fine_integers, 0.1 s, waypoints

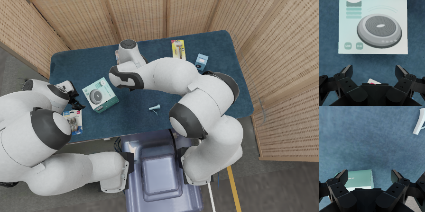R 458 128 165, -10 20 -98, -92 -40 2, 85. L 389 426 122, 13 -23 -97, -88 -48 0, 85. Camera 20 -35 1074, 30 -2 -95, -8 -100 -1
45807,12765,16456,-25227,16598,2972,8491,38860,42561,12161,25713,-15244,3411,8497

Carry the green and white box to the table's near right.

48297,18480,13695,-25362,16403,3003,8490,38860,42561,12161,25632,-15363,3317,8497
